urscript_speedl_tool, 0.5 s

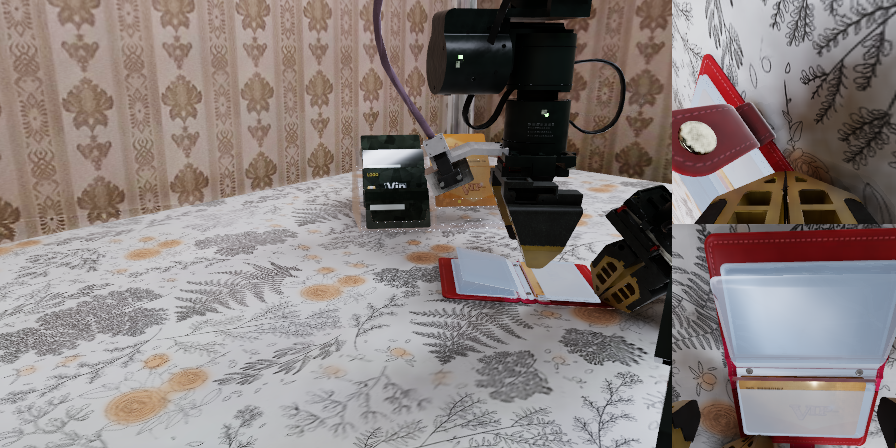R 185 176 517, 0 100 -4, 15 4 99, 93. L 256 215 478, -35 78 52, 43 63 -65, 0. Camera 228, 0 30 95, 100 0 0

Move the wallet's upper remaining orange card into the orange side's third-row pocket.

speedl(in_tool([0.001, -0.001, 0.001, 0.01, 0.01, 0.00]), a=5) # right
rq_move(0) # right
speedl(in_tool([0.000, 0.000, 0.000, 0.00, 0.00, 0.00]), a=5) # left
rq_move(255) # left
